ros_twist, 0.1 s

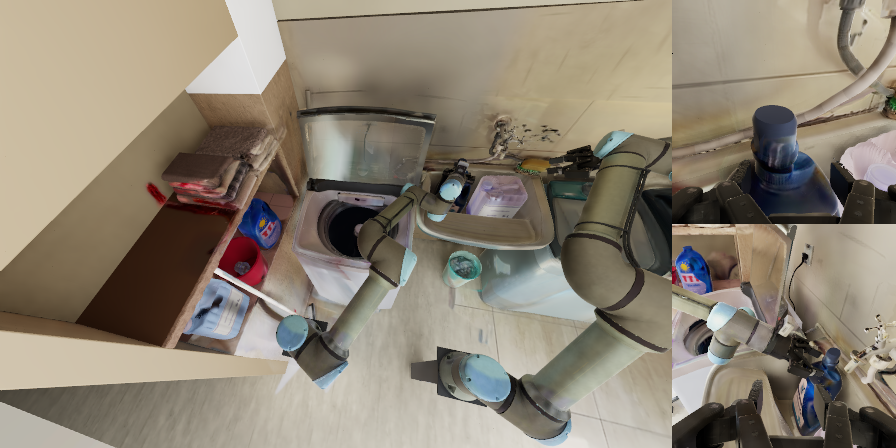R 695 -518 401, 25 79 -55, 95 -30 0, 49. L 874 -304 162, 82 -34 -45, -36 -93 3, 72. Camera -57 42 1073, 50 20 -84, 21 -97 -10

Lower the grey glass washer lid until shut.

right_twist: {linear: {x: 0.000, y: 0.000, z: 0.000}, angular: {x: 0.00, y: 0.00, z: 0.00}}
right_gripper: {position: 0.050}
left_twist: {linear: {x: -0.141, y: 0.065, z: 0.096}, angular: {x: 0.00, y: 0.00, z: 0.00}}
left_gripper: {position: 0.072}
